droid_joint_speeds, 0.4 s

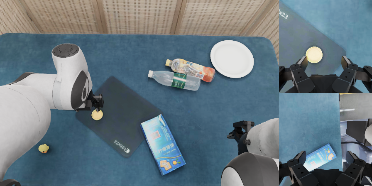R joints 1 -40 -1 -154 0 112 44, 323 -248 293, -3 1 -100, -100 -1 3, 85. L joints -24 15 21 -135 -9 136 133, 453 229 70, -22 -1 -98, -12 99 1, 72. Camera 250 8 867, 35 3 -94, 13 -99 2

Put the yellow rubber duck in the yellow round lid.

[0.00, 0.00, 0.00, 0.00, 0.00, 0.00, 0.00, 0.00, 0.14, -0.34, 0.12, -0.41, 0.27, 0.21, 0.05, 0.15]
